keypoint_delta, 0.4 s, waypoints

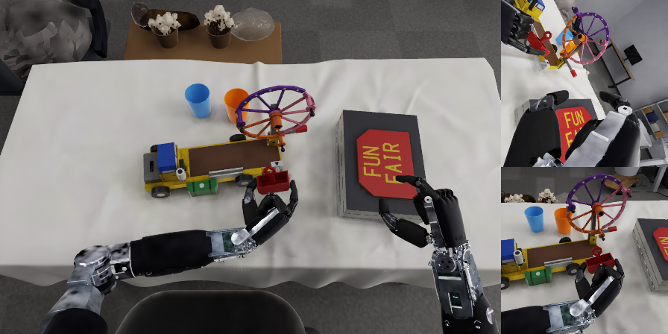R 257 571 214, -60 22 77, 37 -77 52, 43, tips 28 8 145, 17 73 142, 2 26 75, -14 30 76, -32 34 79. L 51 687 275, 18 4 98, 95 -28 -16, 73, tips -16 0 142, -7 95 137, 6 33 70, 22 35 69, 39 39 69. Camera 772, 0 91 42, 100 0 0

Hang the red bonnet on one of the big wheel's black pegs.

R500500500498505497502495503t500501500i500500500m500500500 L519513523450512509533475492t500500500
